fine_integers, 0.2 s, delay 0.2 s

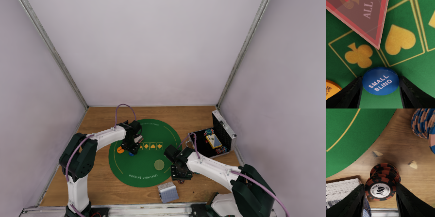R 155 -156 51, -1 0 -100, 3 -100 0, 39. L 325 126 15, 0 0 -100, -46 -89 0, 48. Camera -64 -50 817, 69 -3 -72, -3 -100 1
15529,-15640,5063,31386,403,-129,3892,32496,12603,1514,-30539,7370,3,4761

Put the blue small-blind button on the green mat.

16516,-15108,7196,31331,1173,-184,3588,32477,12761,3502,-30549,7372,-57,4360
